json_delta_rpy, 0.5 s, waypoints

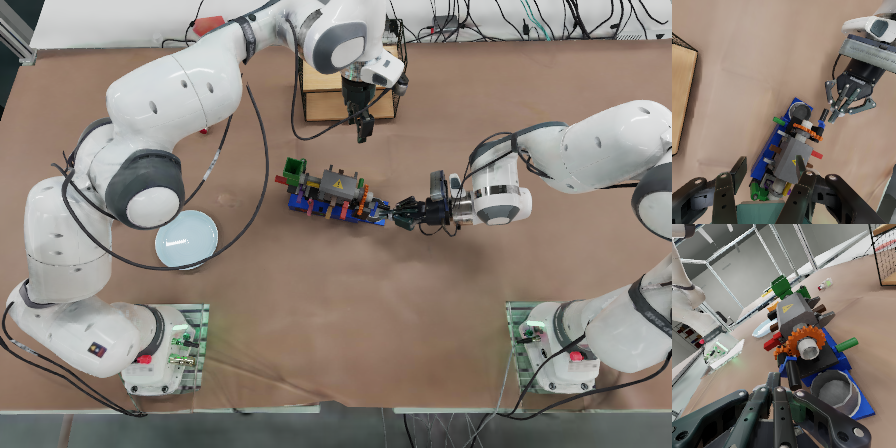R 297 -81 114, 6 95 -32, 82 -23 -52, 0. L 465 -7 266, -20 0 -98, -93 -31 19, 59. Camera -57 34 1055, 33 2 -94, -1 -100 -2

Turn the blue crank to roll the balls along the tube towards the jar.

{"right": {"position": {"x": 37.4, "y": -15.5, "z": -17.4}, "rotation": {"roll": -0.7, "pitch": 1.3, "yaw": 0.7}}, "left": {"position": {"x": -0.5, "y": 0.7, "z": 0.3}, "rotation": {"roll": 0.5, "pitch": -0.2, "yaw": 0.5}, "grip": 0.73}}
